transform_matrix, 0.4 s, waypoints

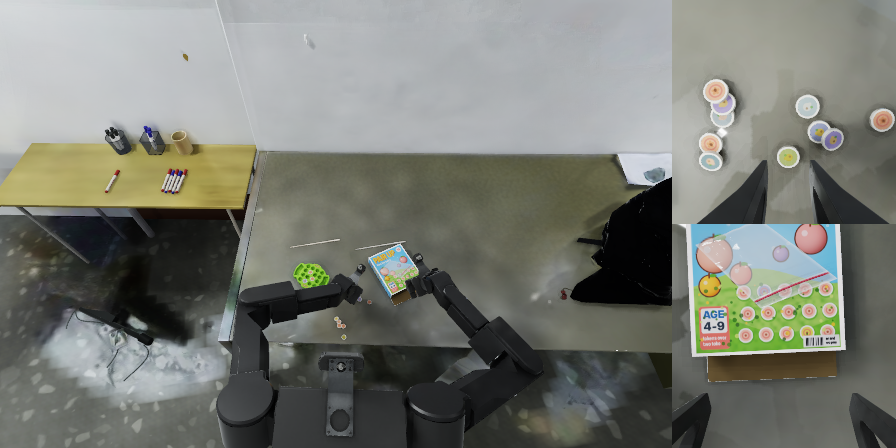R 483 -269 112, 38 19 -90, 43 -90 -1, 85. L 467 -22 40, 23 -16 -96, -57 -82 0, 25. Camera -82 -12 1330, 56 4 -83, 4 -100 -2
right matrix: 0.819 0.429 0.382 0.483 0.384 -0.903 0.191 -0.269 0.427 -0.009 -0.904 0.112; gripper: 0.085
left matrix: 0.786 -0.575 0.227 0.467 -0.552 -0.818 -0.160 -0.022 0.278 0.001 -0.961 0.040; gripper: 0.025

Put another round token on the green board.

right matrix: 0.819 0.429 0.382 0.483 0.384 -0.903 0.190 -0.269 0.426 -0.009 -0.905 0.112; gripper: 0.086
left matrix: 0.782 -0.582 0.222 0.465 -0.560 -0.813 -0.159 -0.021 0.273 0.000 -0.962 0.011; gripper: 0.026
